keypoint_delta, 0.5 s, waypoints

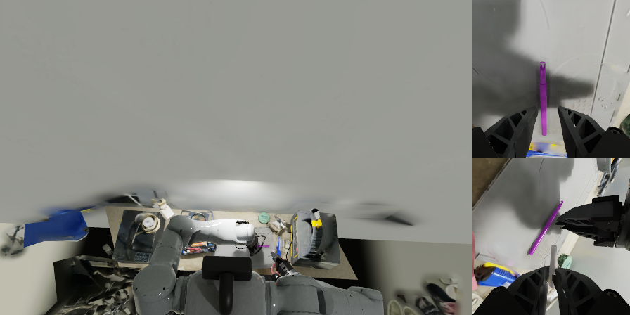R 206 1399 244, -40 58 71, -48 -79 39, 9. L 121 1448 300, 31 95 1, -2 0 100, 22. Camera 1485, 1 87 50, 100 -1 0

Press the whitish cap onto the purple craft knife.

R500500500496493503504507497 L501511498500500495500500504
